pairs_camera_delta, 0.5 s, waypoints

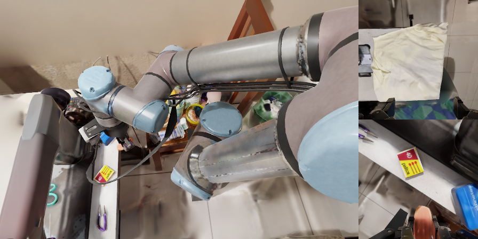R -179 76 748, -1 51 86, -61 -69 40, 28. L -197 474 139, -45 49 75, 8 86 -51, 87. Camera 765, -1 -49 -87

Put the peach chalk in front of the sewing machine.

R: position x=-53 y=+164 z=-80 rotation rx=+0.1 ry=-7.2 rz=-12.0 grip=-28
